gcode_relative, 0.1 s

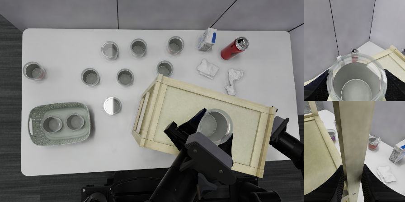R 321 -168 274, 63 65 -43, 72 -69 0, 21. L 289 19 517, 65 -62 -44, -69 -73 1, 64. Camera 307 189 935, 8 -11 -99, -2 -99 11

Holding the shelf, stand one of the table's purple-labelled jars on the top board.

T1 G91 G1 X0.0 Y0.0 Z0.0 A0.0 B0.0 C0.0 S16.2
T2 G91 G1 X-7.6 Y-10.7 Z-1.2 A0.3 B0.1 C-2.1 S58.5
